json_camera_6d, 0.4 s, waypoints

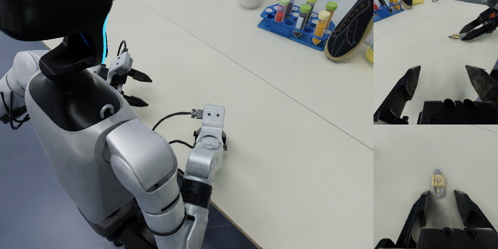R 64 20 818, 10 -26 96, 99 11 -7, 41. L -111 -89 843, 90 30 33, -5 80 -59, 82. Camera 669, 0 -61 -79
{"right": {"position": [0.064, 0.020, 0.818], "rotation": [0.089, -0.959, -0.270, 0.991, 0.111, -0.068], "gripper": 0.041}, "left": {"position": [-0.111, -0.089, 0.843], "rotation": [0.440, -0.517, -0.734, -0.049, 0.802, -0.595], "gripper": 0.082}}

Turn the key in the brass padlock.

{"right": {"position": [0.058, 0.012, 0.824], "rotation": [0.095, -0.956, -0.277, 0.988, 0.124, -0.088], "gripper": 0.036}, "left": {"position": [-0.111, -0.089, 0.843], "rotation": [0.440, -0.517, -0.734, -0.049, 0.802, -0.595], "gripper": 0.082}}
